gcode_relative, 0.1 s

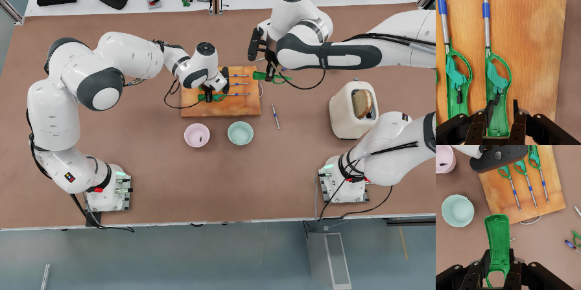R 342 -190 277, -1 0 -100, 96 -28 -1, 32. L 390 59 39, 0 0 -100, -100 0 0, 34. Camera -230 25 1098, 33 0 -94, -4 -100 -1

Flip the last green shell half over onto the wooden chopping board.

T1 G91 G1 X0.0 Y0.0 Z0.0 A0.0 B0.0 C0.0 S0.0
T2 G91 G1 X-0.9 Y-0.2 Z-0.2 A0.0 B0.0 C0.0 S33.7
